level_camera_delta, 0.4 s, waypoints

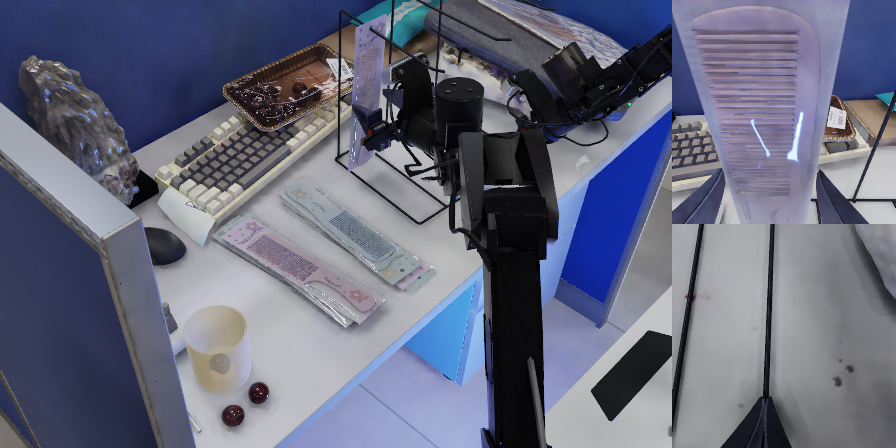R 310 831 1057, -49 78 38, 75 17 64, 4. L 58 681 967, -65 10 76, 76 1 65, 61. Camera 843, 0 70 72, 100 0 0

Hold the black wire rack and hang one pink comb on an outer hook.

R500500500500500500496 L490498511500500501486
